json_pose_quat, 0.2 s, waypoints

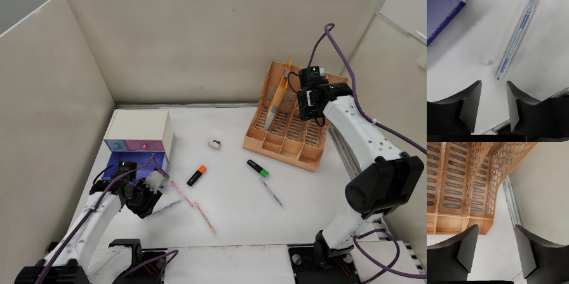R 417 -344 264, 58 -53 -61, -26 -84 48, 54. L 173 285 53, 30 -24 -92, -66 -75 -2, 40. Camera -124 53 795, 62 -2 -78, -3 -100 0
{"right": {"position": [0.417, -0.344, 0.264], "rotation": [0.282, 0.896, -0.041, 0.339], "gripper": 0.054}, "left": {"position": [0.173, 0.285, 0.053], "rotation": [0.063, 0.916, -0.350, 0.186], "gripper": 0.040}}

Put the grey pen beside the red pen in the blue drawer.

{"right": {"position": [0.416, -0.344, 0.262], "rotation": [0.283, 0.897, -0.041, 0.337], "gripper": 0.055}, "left": {"position": [0.181, 0.263, 0.060], "rotation": [0.035, 0.867, -0.491, 0.082]}}
